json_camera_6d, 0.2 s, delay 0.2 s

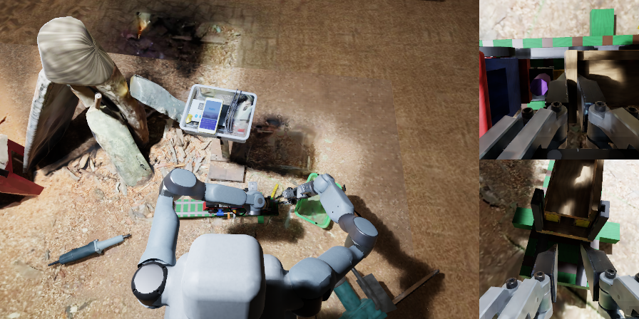R 199 228 1485, -69 37 62, -21 -92 33, 23. L 62 228 1477, 0 17 99, 100 0 0, 8. Camera 1568, 0 -40 -92
{"right": {"position": [0.199, 0.228, 1.485], "rotation": [-0.698, -0.095, -0.710, -0.206, -0.923, 0.326], "gripper": 0.023}, "left": {"position": [0.062, 0.228, 1.477], "rotation": [-0.003, -0.986, 0.165, 1.000, -0.003, -0.002], "gripper": 0.008}}

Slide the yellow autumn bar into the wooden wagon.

{"right": {"position": [0.203, 0.206, 1.512], "rotation": [-0.734, 0.185, -0.653, -0.430, -0.872, 0.236], "gripper": 0.024}, "left": {"position": [0.062, 0.228, 1.477], "rotation": [-0.003, -0.986, 0.165, 1.000, -0.003, 0.000], "gripper": 0.000}}
